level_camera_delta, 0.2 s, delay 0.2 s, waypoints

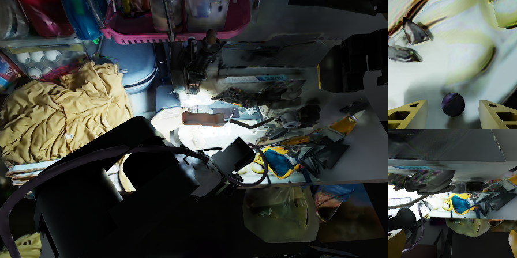R 257 239 233, -4 88 48, 100 0 9, 94. L 113 626 205, 31 90 31, 70 0 -72, 44. Camera 639, 3 87 50, 100 -3 0

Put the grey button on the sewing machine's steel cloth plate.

R500500500500500500501 L501503501500501500501
